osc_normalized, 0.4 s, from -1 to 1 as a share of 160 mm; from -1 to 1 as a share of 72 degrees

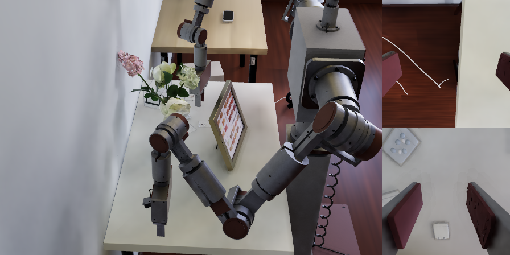R 399 -364 57, 0 3 -100, -27 -96 -3, 39. L 478 415 149, 2 -1 -100, -1 -100 1, 84. Camera 339 1498 1289, 4 -80 -59, -100 -5 0

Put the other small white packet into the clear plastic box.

[-0.461, 0.156, -0.072, 0.005, 0.098, 0.031, 0.11, 0.000, 0.000, 0.000, 0.000, 0.000, 0.000, -1.00]
